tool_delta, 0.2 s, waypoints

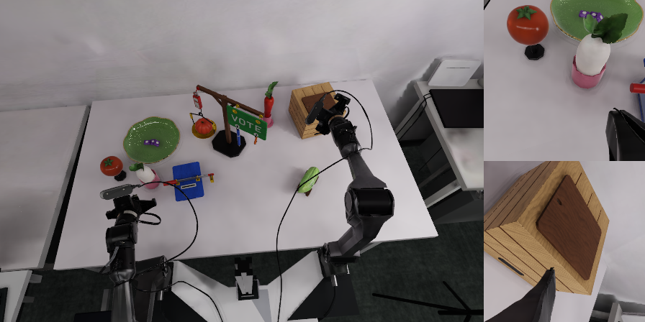R 306 807 665, 9 53 84, 41 -79 45, 99. L -367 830 329, -23 66 71, 96 2 29, 0. Camera 1034, -2 87 49, 100 3 0

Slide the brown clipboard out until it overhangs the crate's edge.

R490491519516492481501 L500500500
